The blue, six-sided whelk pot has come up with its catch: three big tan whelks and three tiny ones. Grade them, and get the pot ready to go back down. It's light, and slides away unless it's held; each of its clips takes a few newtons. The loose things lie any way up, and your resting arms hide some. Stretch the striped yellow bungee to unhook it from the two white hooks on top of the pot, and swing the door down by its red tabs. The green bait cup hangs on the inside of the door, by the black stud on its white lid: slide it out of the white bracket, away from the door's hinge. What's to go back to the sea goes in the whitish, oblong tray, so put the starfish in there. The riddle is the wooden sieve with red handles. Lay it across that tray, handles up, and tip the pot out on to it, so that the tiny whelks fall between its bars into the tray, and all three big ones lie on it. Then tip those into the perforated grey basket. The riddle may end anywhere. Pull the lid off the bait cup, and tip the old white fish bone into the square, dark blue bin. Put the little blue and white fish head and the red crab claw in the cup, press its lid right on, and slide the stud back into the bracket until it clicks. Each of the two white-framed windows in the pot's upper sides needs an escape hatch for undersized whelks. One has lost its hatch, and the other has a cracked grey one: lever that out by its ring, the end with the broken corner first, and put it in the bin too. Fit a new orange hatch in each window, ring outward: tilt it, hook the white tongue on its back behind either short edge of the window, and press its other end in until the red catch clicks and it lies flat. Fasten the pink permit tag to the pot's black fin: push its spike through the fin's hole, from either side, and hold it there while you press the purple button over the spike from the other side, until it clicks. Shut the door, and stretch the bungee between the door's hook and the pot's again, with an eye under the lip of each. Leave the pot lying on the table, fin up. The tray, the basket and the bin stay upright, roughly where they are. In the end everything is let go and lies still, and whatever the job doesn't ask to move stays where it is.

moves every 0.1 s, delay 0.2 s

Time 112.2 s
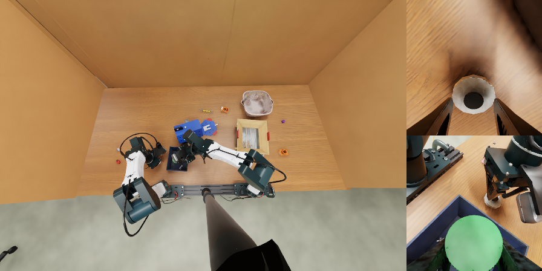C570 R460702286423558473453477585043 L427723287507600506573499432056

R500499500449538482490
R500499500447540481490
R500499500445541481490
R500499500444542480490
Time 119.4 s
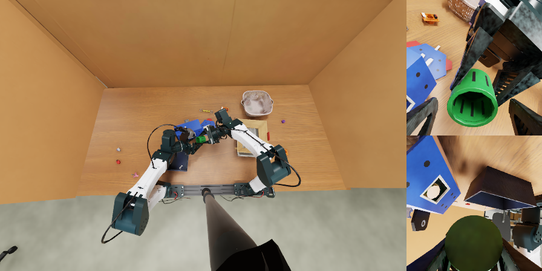C570 R494695312420558483531514406043 L494693310582543539556460428069

L500500501500500500460
L500500500500500500460
L500500500500500500460
L500500500500500500460
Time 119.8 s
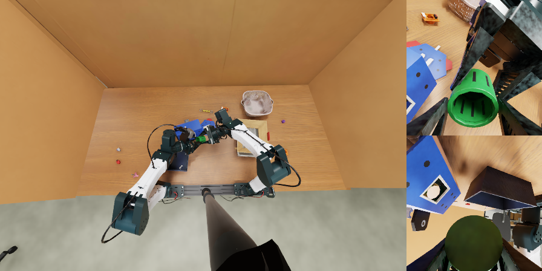C570 R494695312420558483530514406043 L494693311581543539556460428043

L500500500500500500460
L500500500500500500460
hold
hold
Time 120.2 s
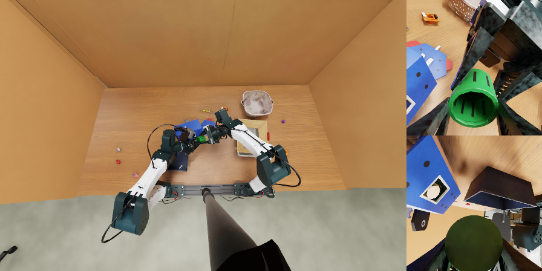C570 R494695312420558483530514406043 L494693311581543539556460428043

hold
hold
R500501500500500500523
R500501500500500500523
R500501500500500500520
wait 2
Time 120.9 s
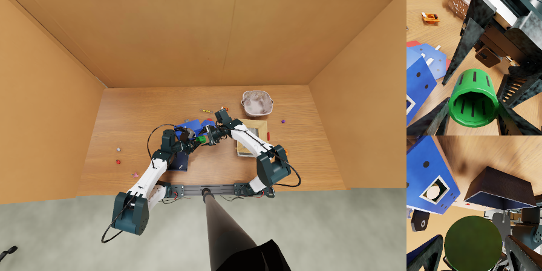C570 R494696312420558483530514406064 L494693311581543539556460428043

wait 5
R510492503
R520485505
R519480508505498500500 L485496499497496502490
R509474513512495501500 L470493497494492505490
R502475512514493501500 L464484499495490505490
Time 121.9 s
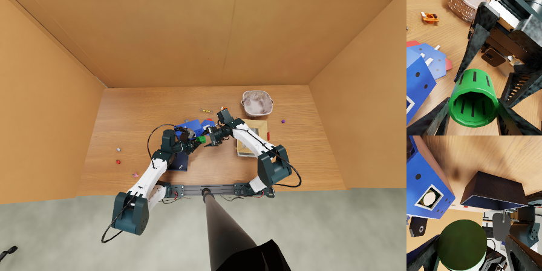C570 R500695311422560481529507405065 L493695309581545537557457430043

R496479511516492499500 L463471506502491506490
R492483511518491496500 L462467508503492507490
R490485509518491495500 L463470507503493507490
R487486507518489494500 L462472506503493508490
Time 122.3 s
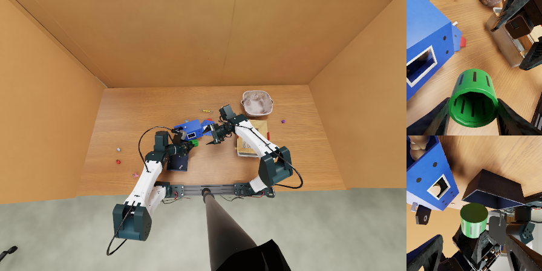C570 R501690313424563483535517408065 L480695306572557539568450447043

R486488505517489492500 L460475505502493509490
R487489507517489493500 L462477505503493509490
R487493508517489492500 L460480505502494510490
R487496508517489491500 L458484503499493510490
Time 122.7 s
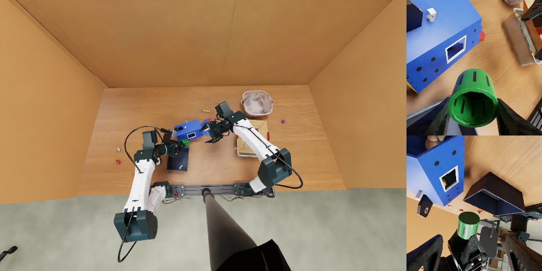C570 R497686314431571487546530416065 L465691305562566542578451461043

R486498507515490491500 L460487504499494510490
R486500507515490491500 L459490504499494511490
R487500508516489490500 L457492502498493511490
R487500508515490490500 L458493502497494510490
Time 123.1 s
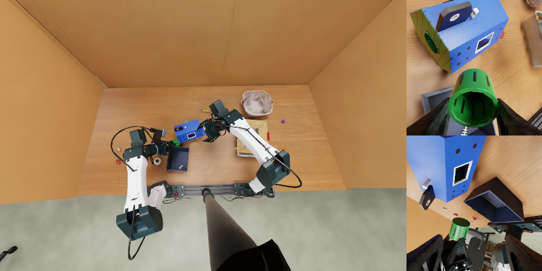C570 R494684315437577492554537424065 L454690304554574541584454473043

R487500508515489490500 L457494501496494510490
R487501508516489490500 L456496501495493511490
R487502508515490491500 L458497500496493511490
R487502508515490490500 L457499499495493511490
